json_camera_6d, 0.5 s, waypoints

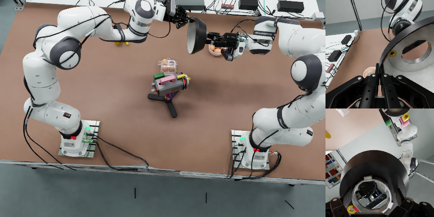R 212 -367 1109, -99 -4 -12, 7 62 -78, 88. L 150 -465 1119, 93 9 37, -1 97 -22, 4. Camera 1276, 1 -36 -93
{"right": {"position": [0.212, -0.367, 1.109], "rotation": [-0.101, 0.786, 0.609, 0.068, 0.617, -0.784], "gripper": 0.088}, "left": {"position": [0.150, -0.465, 1.119], "rotation": [0.377, -0.202, -0.904, -0.012, 0.975, -0.223], "gripper": 0.004}}

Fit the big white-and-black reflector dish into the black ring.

{"right": {"position": [0.212, -0.367, 1.109], "rotation": [-0.101, 0.786, 0.609, 0.068, 0.617, -0.784], "gripper": 0.088}, "left": {"position": [0.020, -0.479, 1.104], "rotation": [0.787, -0.289, -0.545, 0.262, 0.956, -0.128], "gripper": 0.000}}
